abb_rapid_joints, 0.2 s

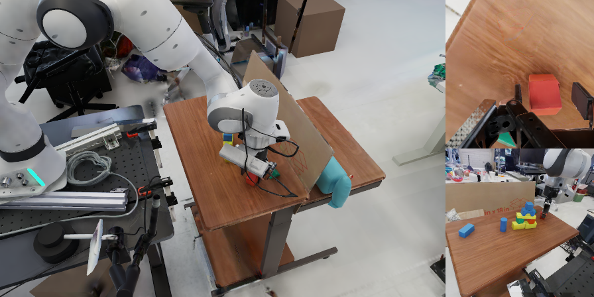R joints -18 44 3 -104 -2 147 -53, 612 -163 31, -2 1 -100, -64 77 2, 57. Camera 346 -739 837, 19 65 -73, 96 -29 -1
MoveAbsJ [-17.8,44.3,3.0,-103.7,-1.7,147.3,-53.2], vmax, fine, tool0;
g_MoveTo 57.1;

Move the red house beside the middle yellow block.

MoveAbsJ [-17.7,45.6,2.9,-102.8,-1.8,148.9,-53.2], vmax, fine, tool0;
g_MoveTo 15.6;
